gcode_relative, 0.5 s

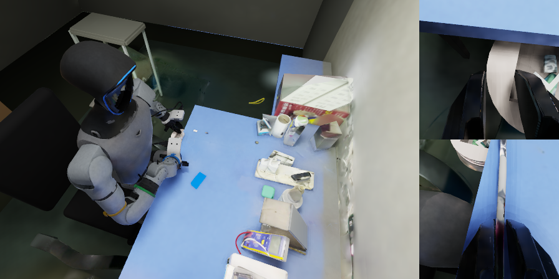R 88 114 16, -17 70 -69, 98 22 -2, 8. L 34 273 -30, 58 8 -81, 14 -99 1, 20. Camera 341 -273 782, -16 54 -82, 96 29 1

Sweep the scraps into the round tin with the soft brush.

T1 G91 G1 X23.6 Y11.8 Z2.7 A0.0 B-0.1 C0.7 S0.0
T2 G91 G1 X0.9 Y2.8 Z0.2 A0.0 B0.0 C0.0 S0.0
